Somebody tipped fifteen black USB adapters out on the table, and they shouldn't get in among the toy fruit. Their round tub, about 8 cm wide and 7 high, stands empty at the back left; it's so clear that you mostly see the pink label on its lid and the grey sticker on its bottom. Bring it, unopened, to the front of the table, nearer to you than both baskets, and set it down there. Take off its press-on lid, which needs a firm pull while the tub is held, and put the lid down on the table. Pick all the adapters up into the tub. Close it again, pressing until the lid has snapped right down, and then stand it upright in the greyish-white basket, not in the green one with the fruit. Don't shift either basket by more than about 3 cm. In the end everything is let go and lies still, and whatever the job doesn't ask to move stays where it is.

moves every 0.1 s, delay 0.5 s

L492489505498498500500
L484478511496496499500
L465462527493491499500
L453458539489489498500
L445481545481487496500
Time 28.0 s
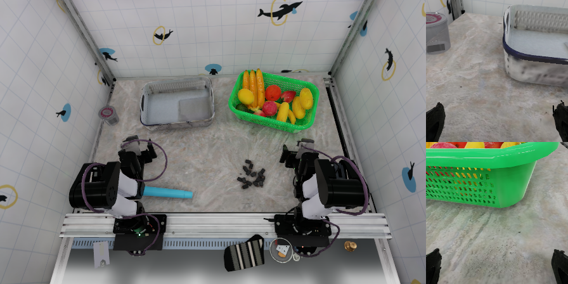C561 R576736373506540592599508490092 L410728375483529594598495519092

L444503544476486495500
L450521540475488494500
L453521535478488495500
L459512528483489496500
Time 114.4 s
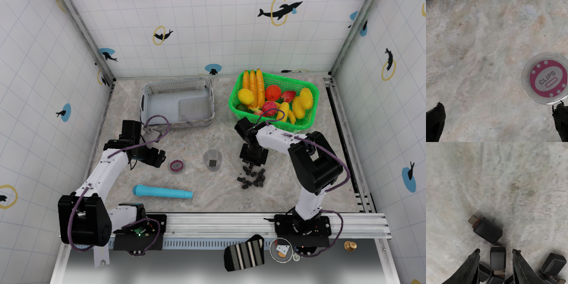C561 R529745357499600501595502469027 L429724360516591538591501458091

hold
R500500501500500500479
R500500501500500500479
R500500500500500500491
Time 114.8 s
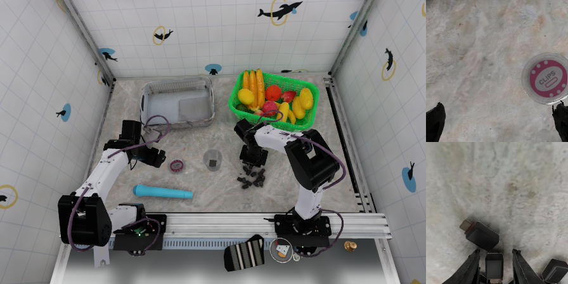C561 R530748357501600499595499469027 L429724360516591538591501458091

R500500500500500500493
R500500500500500500493
R500500500500500500493
R500478500
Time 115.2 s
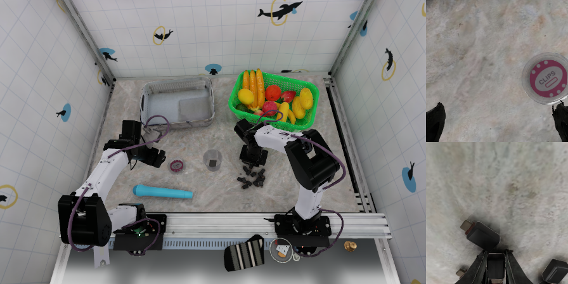C561 R530748357500600499595499469014 L429724360516591538591501458091

R500457500
R491432501500494500490
R483413500501488500490
R461427496500482500490
R442451487498478498490
R430480482495477496490
R427499484493478494490
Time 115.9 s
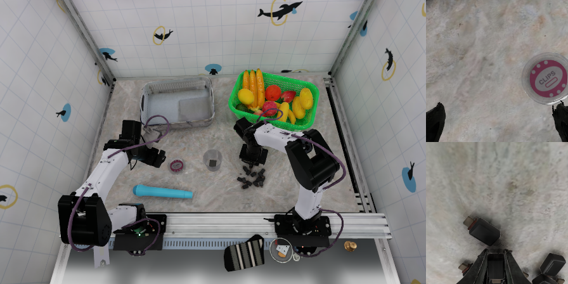C561 R529744358501600498595499469013 L429724360516591538591501458091

R438512488494479494490
R447515491496480496490
R472524491497486497490
R490533492497491497490
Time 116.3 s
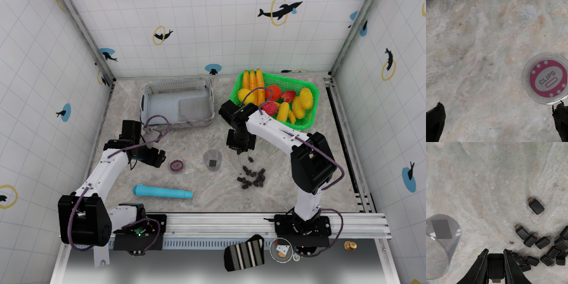C561 R512723362496600505599505484013 L429724360516591538591501458091

R500532495498495498490
R499530498499496500490
R496520500500497501490
R495510501501497502490
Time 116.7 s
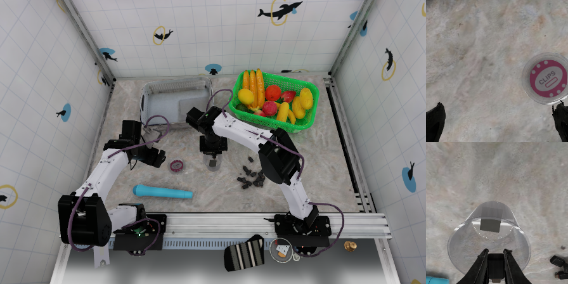C561 R489729360499600501600501505013 L429724360516591538591501458091

R495503501501498502490
R496502499
R498501498
R499501498
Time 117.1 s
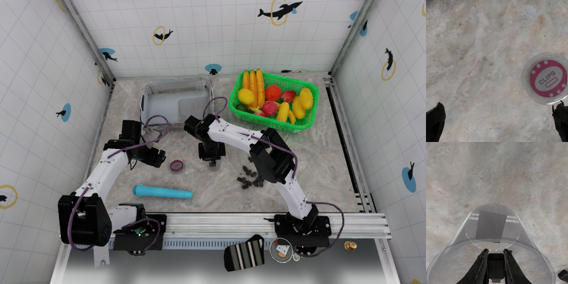C561 R490738358503600498600497509014 L429724360516591538591501458091

R499501497
R499501498
R499500498
R498500498
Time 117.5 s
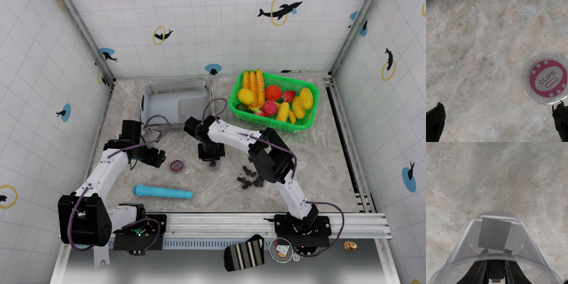C561 R489740359501600499600499509014 L429724360516591538591501458091

R499500498
R499500498
hold
hold
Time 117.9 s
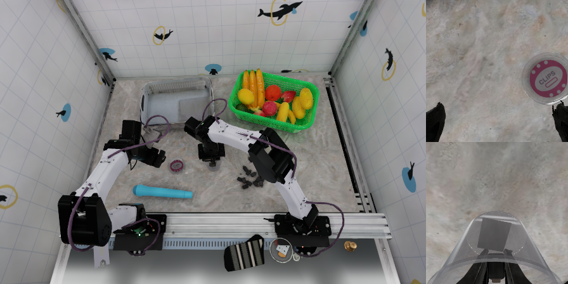C561 R489740359501600499599499510014 L429724360516591538591501458091

hold
R499499500500500501514
R499499500500500501509
R500499500500500500506
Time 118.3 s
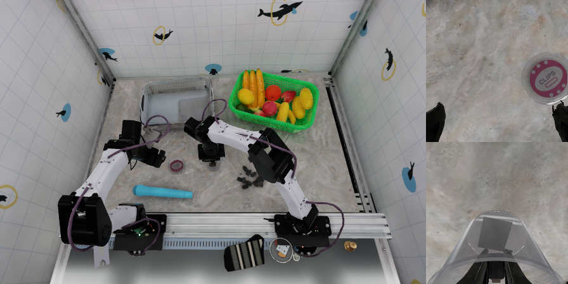C561 R489740359501600499599499511014 L429724360516591538591501458091

hold
hold
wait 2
R499476500
R499454500
